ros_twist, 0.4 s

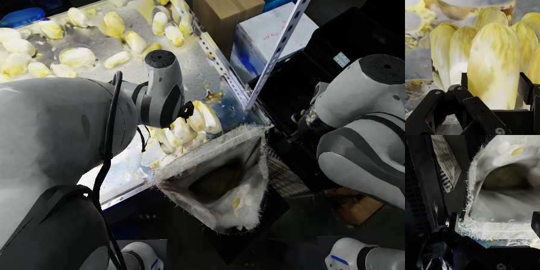R 344 -139 239, 1 0 -100, -44 90 0, 88. L 475 229 119, 0 0 -100, 43 -90 0, 61. Camera 132 140 830, 38 -1 -92, -2 -100 0

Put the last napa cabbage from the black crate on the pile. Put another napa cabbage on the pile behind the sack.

right_twist: {linear: {x: 0.000, y: 0.000, z: 0.000}, angular: {x: 0.00, y: 0.00, z: 0.00}}
right_gripper: {position: 0.087}
left_twist: {linear: {x: 0.002, y: 0.000, z: 0.028}, angular: {x: 0.02, y: 0.00, z: 0.00}}
left_gripper: {position: 0.070}
